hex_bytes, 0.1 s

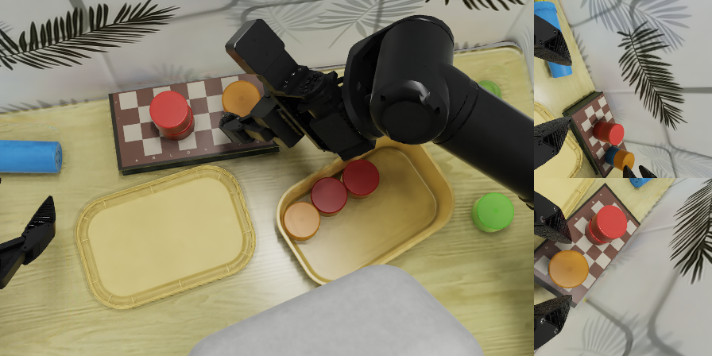R -31 987 315, -43 83 36, 65 0 76, 65. L -303 922 172, 27 58 77, 94 0 -33, 65. Camera 1119, 0 98 20, 100 0 0

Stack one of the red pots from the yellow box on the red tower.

8248057E47FC80B80148480080080080080080047F
